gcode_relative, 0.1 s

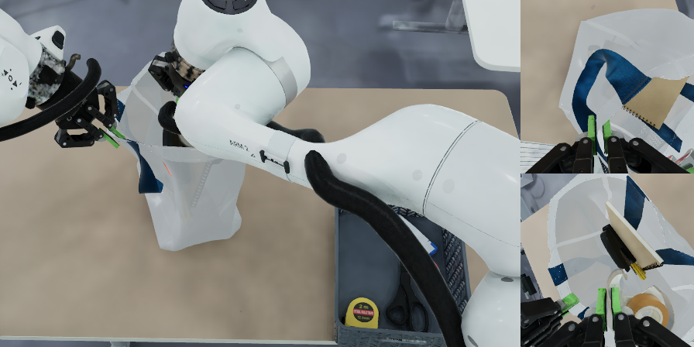R 553 102 305, 35 26 -90, -29 -89 -36, 4. L 535 230 228, 9 -43 -90, 66 -65 38, 7. Camera -97 -26 1045, 56 0 -83, 0 -100 0

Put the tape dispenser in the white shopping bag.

T1 G91 G1 X-0.2 Y-0.4 Z-5.4 A0.0 B0.0 C0.0 S0.3
T2 G91 G1 X0.0 Y0.0 Z0.0 A0.0 B0.0 C0.0 S0.0
